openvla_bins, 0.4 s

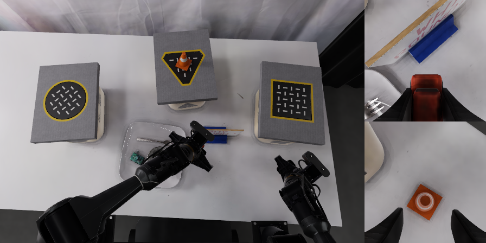R 376 175 759, 41 -3 91, 57 79 -24, 53. L 47 89 757, 29 -1 96, 73 64 -22, 29. Camera 859, -1 -29 -96

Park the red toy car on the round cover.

128 128 128 128 128 128 137 94 112 121 124 116 104 0
